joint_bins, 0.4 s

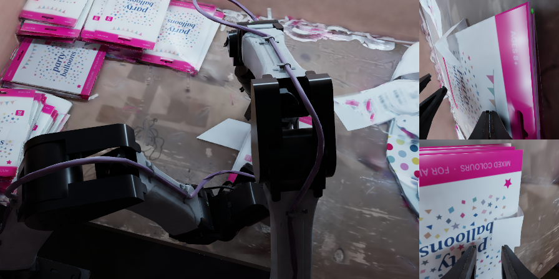R joints 20 132 102 -76 27 35, 382 -171 54, -7 -50 -86, -17 -84 51, 20. L joints -64 121 54 26 -36 65, 293 -143 25, 79 -29 -53, -49 22 -84, 0. Camera -78 -127 833, 46 12 -88, 25 -97 0

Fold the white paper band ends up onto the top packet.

135 128 135 142 88 146 73 128 128 128 128 128 128 0
